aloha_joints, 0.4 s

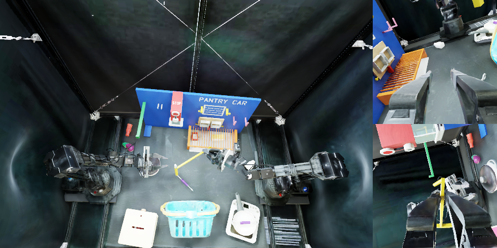R joints 2 -20 44 72 -38 38, 103 -59 296, 55 82 -16, -20 -6 -98, 4. L joints 31 -10 72 34 -63 1, 82 123 183, 1 -100 -5, -96 1 -27, 25. Camera -231 66 1244, 45 -4 -89, 1 -100 5
[0.535, -0.176, 1.252, 0.597, -1.094, 0.015, 0.41, 0.037, -0.343, 0.775, 1.260, -0.668, 0.657, 0.06]

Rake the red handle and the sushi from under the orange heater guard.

[0.535, -0.176, 1.252, 0.597, -1.094, 0.015, 0.42, 0.055, -0.339, 0.788, 1.317, -0.693, 0.692, 0.00]
